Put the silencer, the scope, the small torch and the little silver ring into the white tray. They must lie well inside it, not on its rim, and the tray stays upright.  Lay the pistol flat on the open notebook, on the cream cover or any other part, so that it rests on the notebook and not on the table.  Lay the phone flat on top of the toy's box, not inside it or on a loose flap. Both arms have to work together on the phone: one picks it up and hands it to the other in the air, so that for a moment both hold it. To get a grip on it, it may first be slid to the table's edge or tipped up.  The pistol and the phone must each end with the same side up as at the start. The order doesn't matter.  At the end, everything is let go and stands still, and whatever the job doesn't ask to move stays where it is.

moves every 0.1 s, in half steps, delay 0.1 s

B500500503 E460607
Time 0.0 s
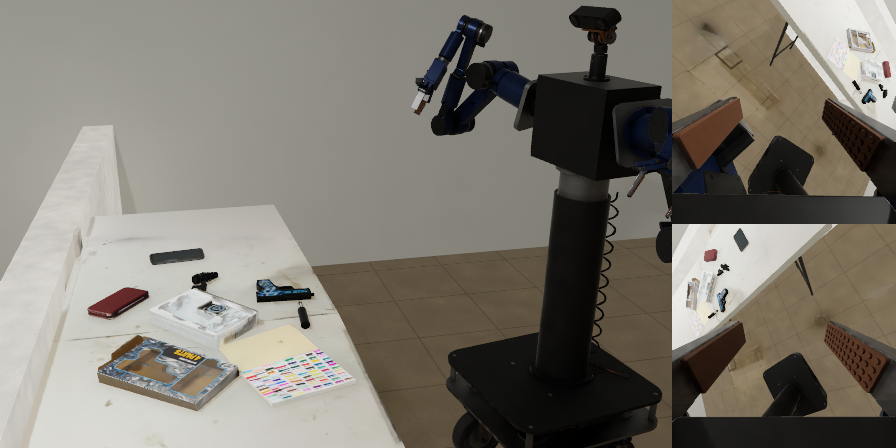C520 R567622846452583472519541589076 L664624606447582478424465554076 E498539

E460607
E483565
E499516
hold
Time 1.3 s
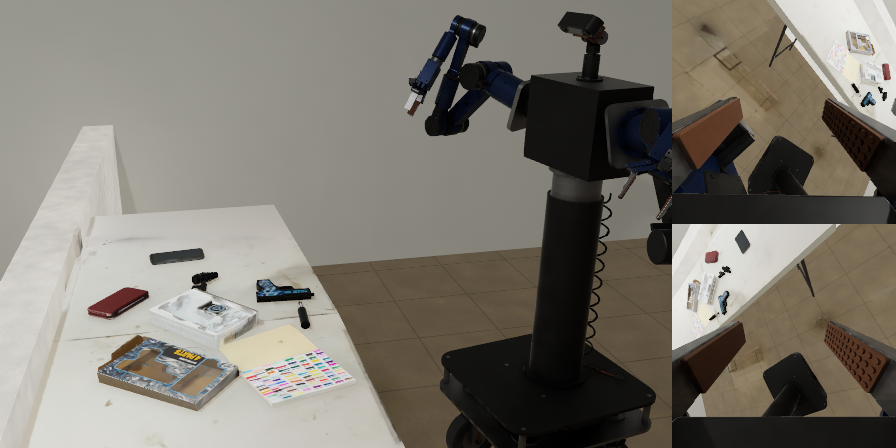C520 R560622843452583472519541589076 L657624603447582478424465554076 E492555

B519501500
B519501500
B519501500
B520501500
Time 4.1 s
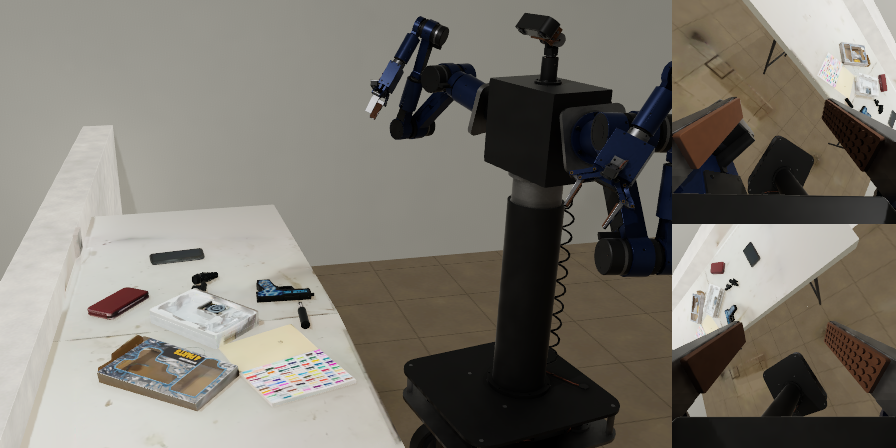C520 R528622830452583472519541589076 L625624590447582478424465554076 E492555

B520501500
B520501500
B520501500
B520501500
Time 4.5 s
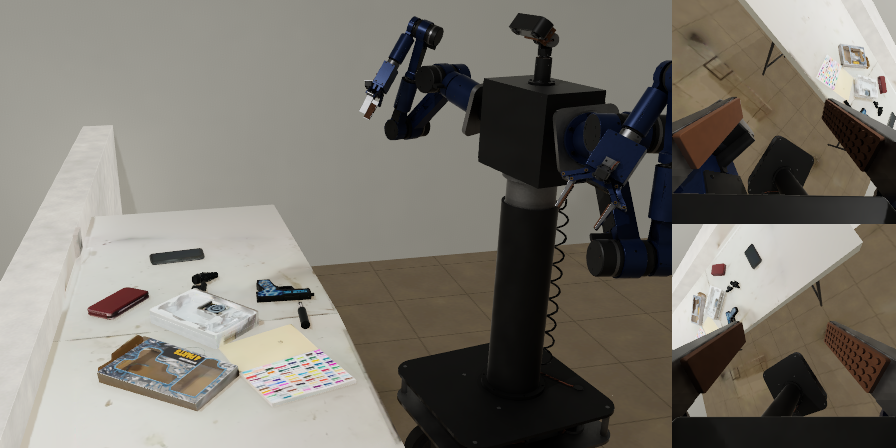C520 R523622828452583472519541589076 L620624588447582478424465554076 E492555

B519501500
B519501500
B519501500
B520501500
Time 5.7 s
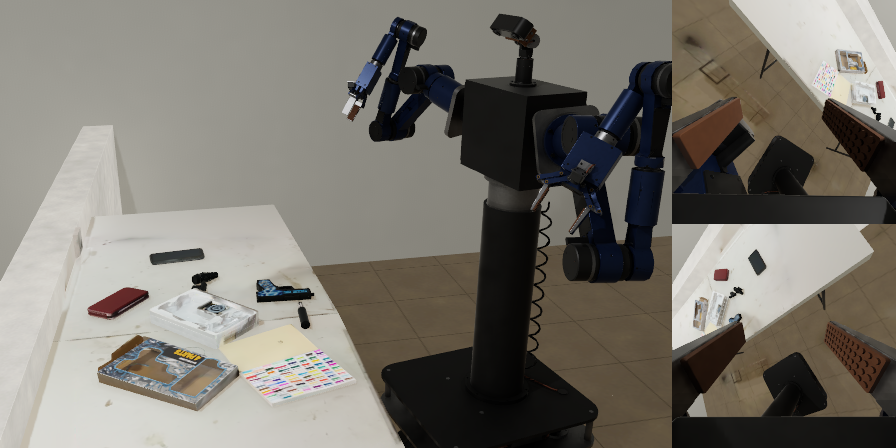C520 R509622822452583472519541589076 L606624582447582478424465554076 E492555

B520502500
B520502500
B520501500
B520501500
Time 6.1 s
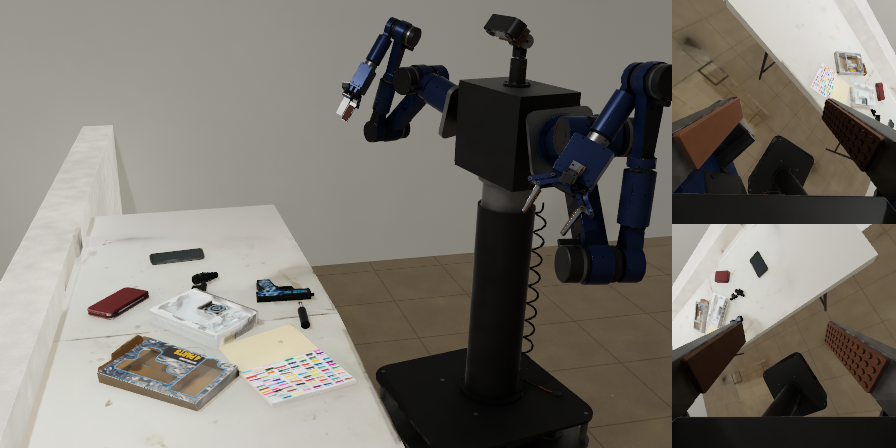C520 R505622820452583472519541589076 L602624580447582478424465554076 E492555

B520501500
B520501500
B519501500
B519501500
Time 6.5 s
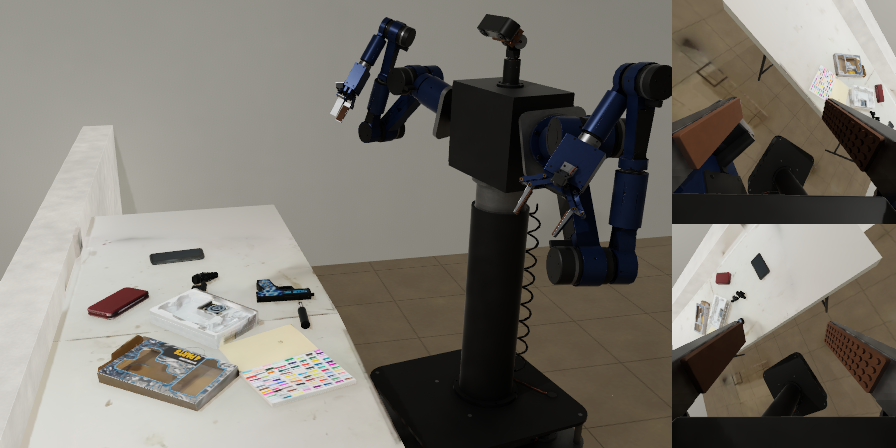C520 R500622818452583472519541589076 L597624578447582478424465554076 E492555

B519501500
B519501500
B520501500
B520501500
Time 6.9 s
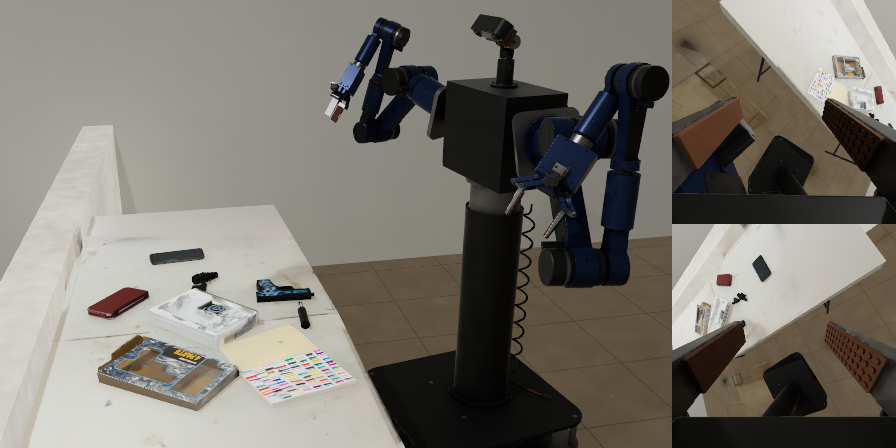C520 R495622816452583472519541589076 L593624577447582478424465554076 E492555

B520501500
B520501500
B520501500
B520501500
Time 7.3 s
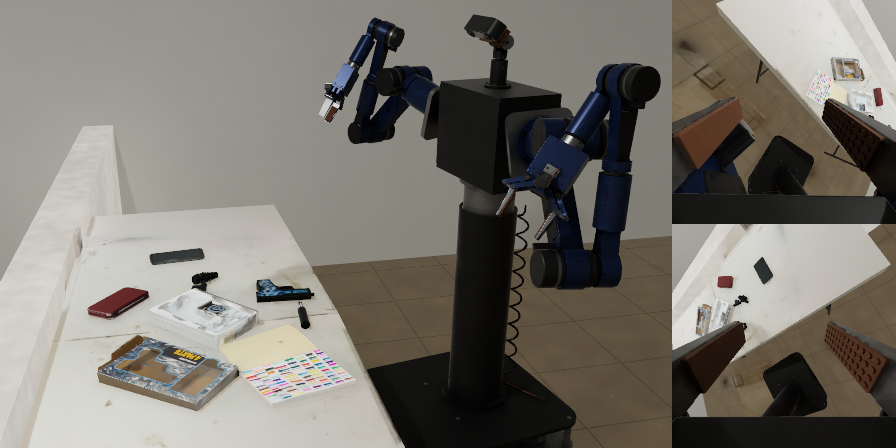C520 R491622814452583472519541589076 L588624575447582478424465554076 E492555

B520501500
B519501500
B519501500
B519501500
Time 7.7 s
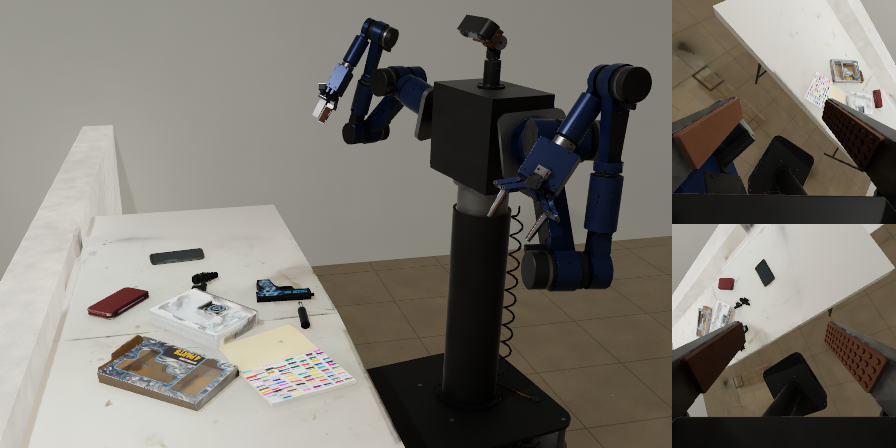C520 R486622813452583472519541589076 L584624573447582478424465554076 E492555

B519501500
B520502500
B520502500
B520502500
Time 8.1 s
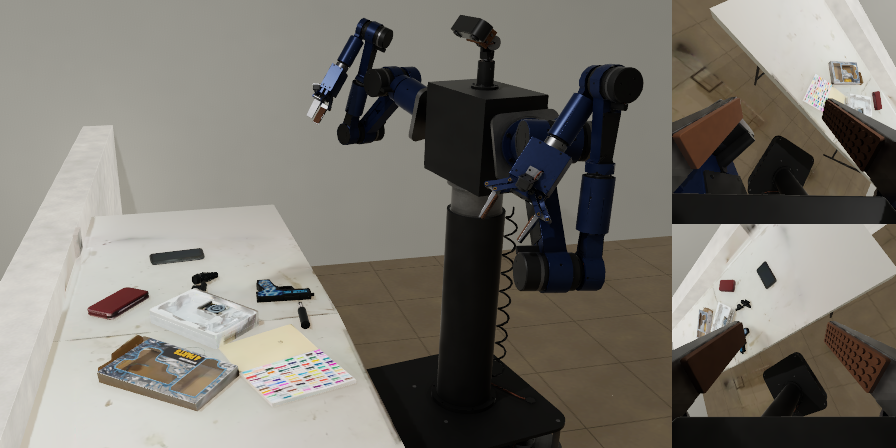C520 R482622811452583472519541589076 L579624571447582478424465554076 E492555

B520501500
B520501500
B520501500
B520501500
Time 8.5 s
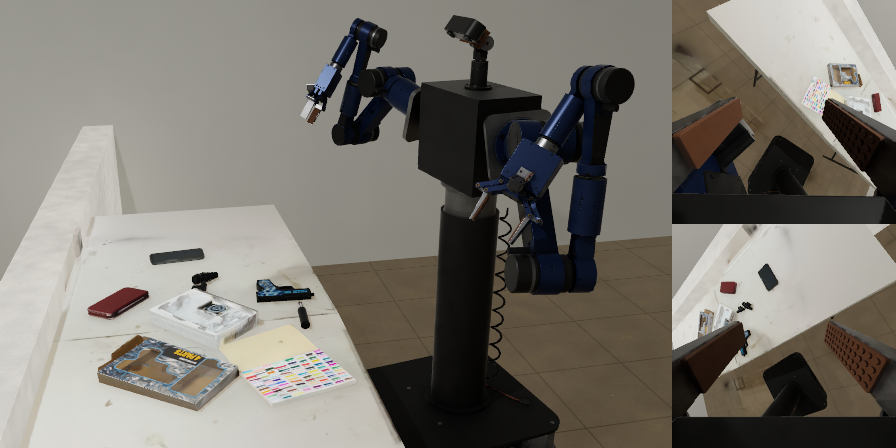C520 R477622809452583472519541589076 L574624569447582478424465554076 E492555

B519501500
B519501500
B519501500
B520501500
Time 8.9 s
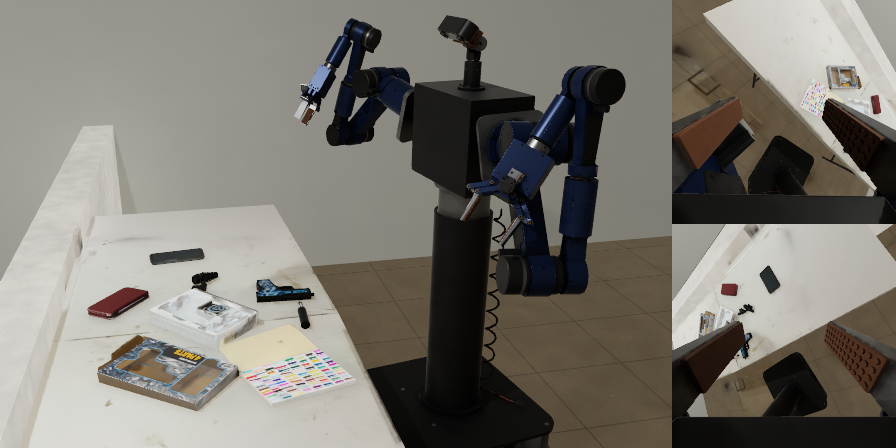C520 R473622807452583472519541589076 L570624567447582478424465554076 E492555

B520501500
B520501500
B520501500
B520501500
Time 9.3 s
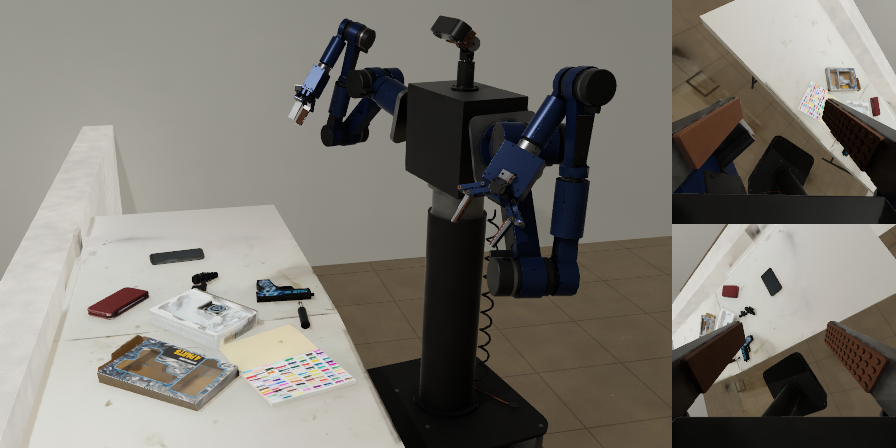C520 R468622805452583472519541589076 L565624565447582478424465554076 E492555

B519501500
B519501500
B519501500
B520501500
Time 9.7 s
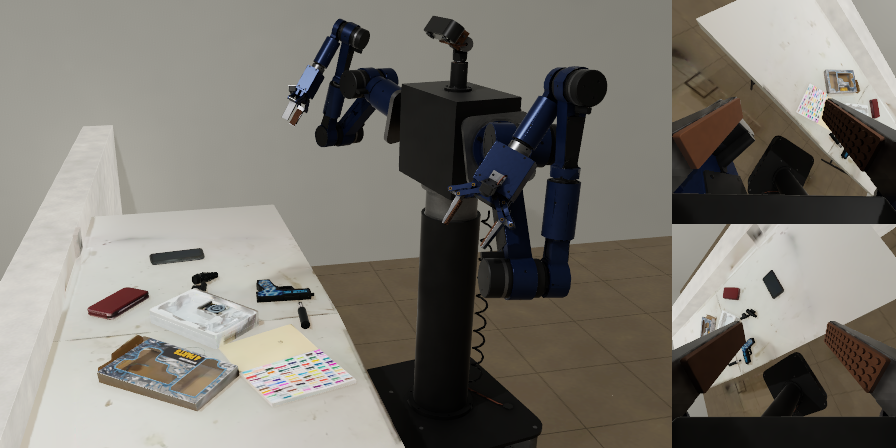C520 R463622803452583472519541589076 L561624563447582478424465554076 E492555

B520501500
B520501500
B520501500
B520501500
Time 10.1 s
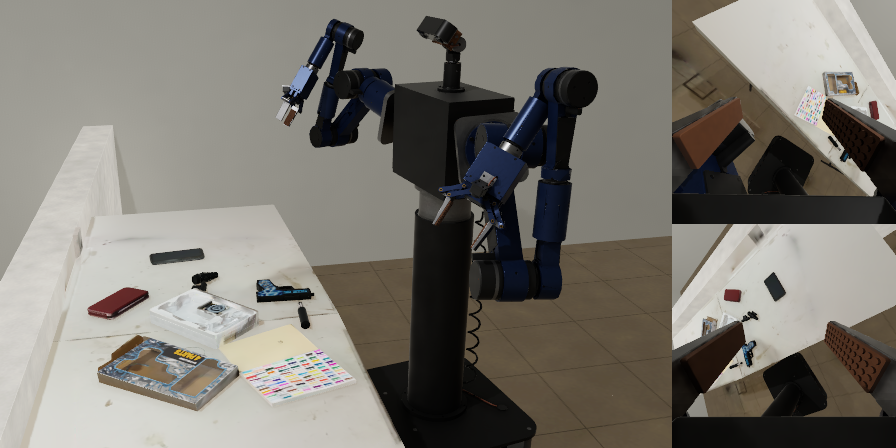C520 R459622801452583472519541589076 L556624561447582478424465554076 E492555

B520501500
B520501500
B519501500
B519502500
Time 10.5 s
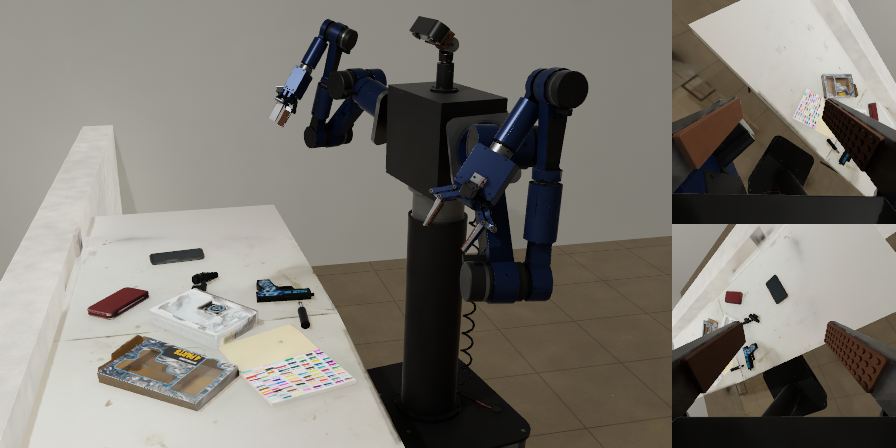C520 R454622799452583472519541589076 L551624559447582478424465554076 E492555

B519502500
B519502500
B520501500
B520501500
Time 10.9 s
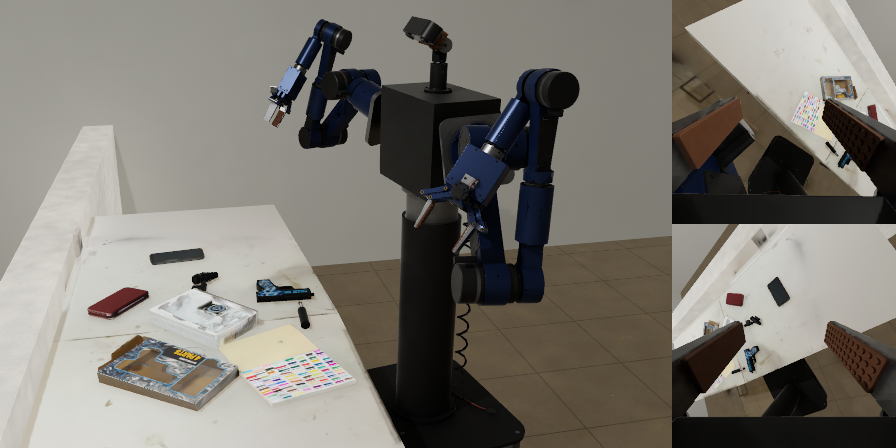C520 R450622797452583472519541589076 L547624557447582478424465554076 E492555

B515501500
B510501500
B505501500
hold
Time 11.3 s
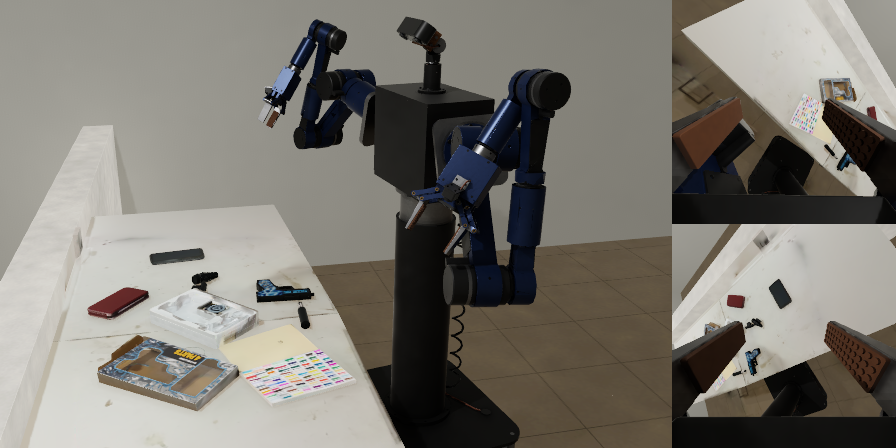C520 R447622796452583472519541589076 L544624556447582478424465554076 E492555

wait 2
L491480485500484500500
L485460469500468502500
L484460467496456499500
L474460471498448500500
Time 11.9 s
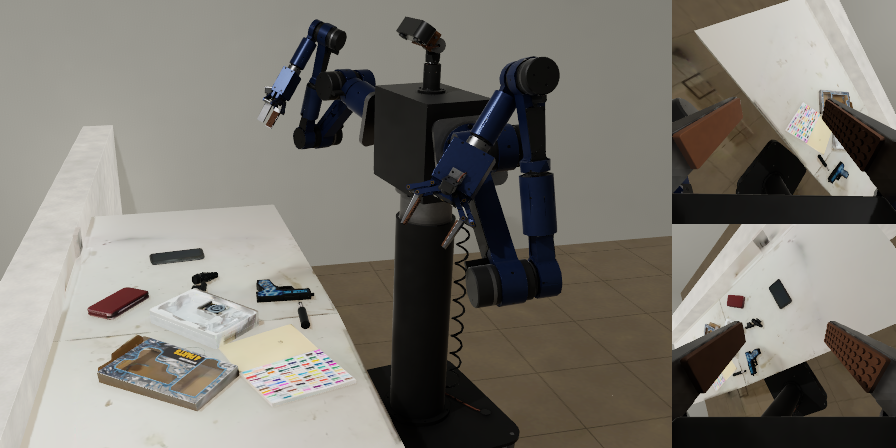C520 R447622796452583472519541589076 L540618552451580467415462535076 E492555

L466480487501456494500
L456498503504464493500
L451528529509472490500
L447550548513478489500
